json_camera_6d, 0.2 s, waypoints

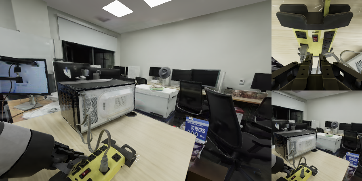R -164 195 291, 34 58 74, -83 -18 52, 14. Camera 376, 6 -97 -22
{"arm": {"position": [-0.164, 0.195, 0.291], "rotation": [-0.436, 0.796, -0.420, -0.833, -0.181, 0.522], "gripper": 0.014}}

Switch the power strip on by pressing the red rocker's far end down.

{"arm": {"position": [-0.171, 0.160, 0.265], "rotation": [-0.430, 0.799, -0.421, -0.834, -0.173, 0.523], "gripper": 0.056}}
